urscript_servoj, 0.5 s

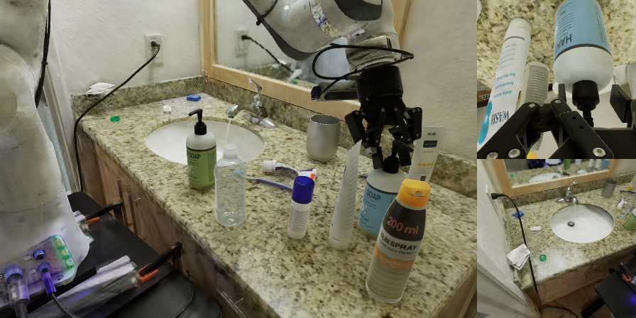R joints -24 21 -10 -108 -38 120 112, 451 -435 142, -33 -46 -82, 82 -57 -1, 50. Camera -100 -578 400, 66 60 -45, 68 -73 1
servoj([-0.4115, 0.3601, -0.1719, -1.8789, -0.6551, 2.0979, 1.9532])
rq_move(109)

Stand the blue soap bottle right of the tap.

servoj([-0.4092, 0.3535, -0.1731, -1.8956, -0.6882, 2.1027, 1.9819])
rq_move(237)
